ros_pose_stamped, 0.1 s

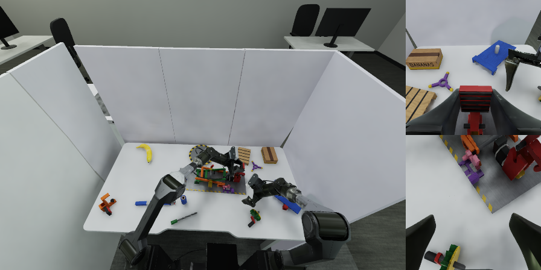R 283 -204 89, 19 45 -87, 83 -55 -10, 99. L 407 -169 158, -1 -88 -48, -100 1 -1, 38. Camera -95 19 944, 68 4 -73, 5 -100 0
right_pose: {position: {x: 0.2828, y: -0.2038, z: 0.0890}, orientation: {x: -0.860, y: -0.444, z: -0.196, w: 0.161}}
right_gripper: {position: 0.0988}
left_pose: {position: {x: 0.4066, y: -0.1694, z: 0.1576}, orientation: {x: 0.602, y: -0.614, z: 0.362, w: 0.359}}
left_gripper: {position: 0.0377}

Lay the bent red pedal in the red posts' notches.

right_gripper: {position: 0.0995}
left_pose: {position: {x: 0.4090, y: -0.1663, z: 0.1521}, orientation: {x: 0.605, y: -0.615, z: 0.353, w: 0.362}}
left_gripper: {position: 0.0266}
